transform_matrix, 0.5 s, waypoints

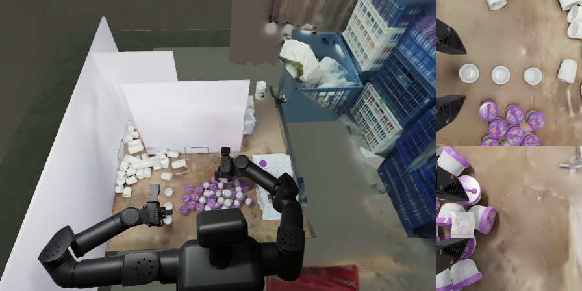R 503 -54 59, 14 4 -99, -10 -99 -5, 54. L 285 270 168, 31 0 -95, 6 -100 1, 59. Camera -109 13 1417, 53 -3 -85, -5 -100 0
right matrix: 0.986 -0.098 0.136 0.503 -0.104 -0.994 0.041 -0.054 0.131 -0.055 -0.990 0.059; gripper: 0.054
left matrix: 0.950 0.057 0.306 0.285 0.059 -0.998 0.003 0.270 0.306 0.015 -0.952 0.168; gripper: 0.059

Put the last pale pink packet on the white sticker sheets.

right matrix: 0.986 -0.100 0.136 0.504 -0.105 -0.994 0.037 -0.057 0.131 -0.050 -0.990 0.054; gripper: 0.047
left matrix: 0.950 0.057 0.306 0.285 0.059 -0.998 0.003 0.270 0.305 0.015 -0.952 0.168; gripper: 0.060
